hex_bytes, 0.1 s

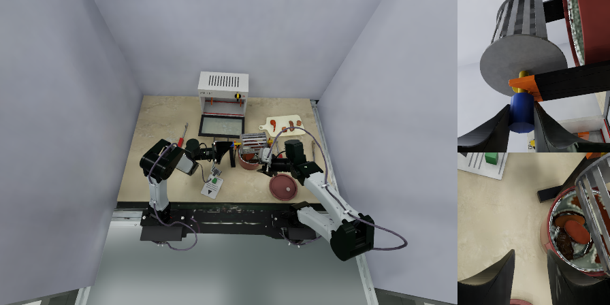R 155 821 362, -82 52 25, 20 -15 97, 31. L 25 818 475, 100 0 9, -3 95 30, 23. Camera 979, 2 88 47, 100 -2 0

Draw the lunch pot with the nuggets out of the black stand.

800800800800800800A71800800800800800800FFF
